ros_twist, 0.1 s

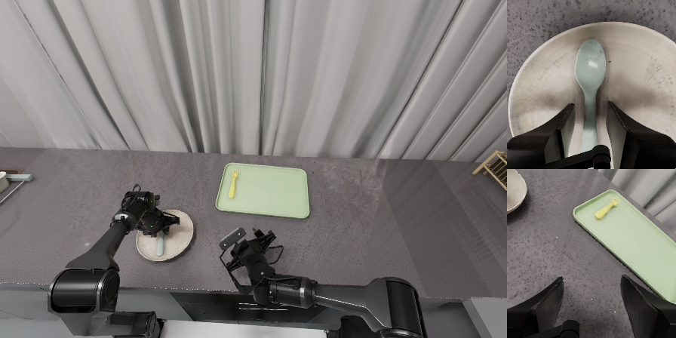R 229 7 114, 78 24 -59, 52 -76 38, 62. L 275 315 27, 10 3 -99, 22 -97 -1, 34. Camera -103 -18 787, 68 2 -73, 5 -100 2

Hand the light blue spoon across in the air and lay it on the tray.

right_twist: {linear: {x: 0.006, y: 0.000, z: -0.002}, angular: {x: 0.00, y: 0.00, z: 0.05}}
right_gripper: {position: 0.061}
left_twist: {linear: {x: -0.001, y: -0.001, z: -0.025}, angular: {x: -0.01, y: 0.09, z: -0.02}}
left_gripper: {position: 0.034}
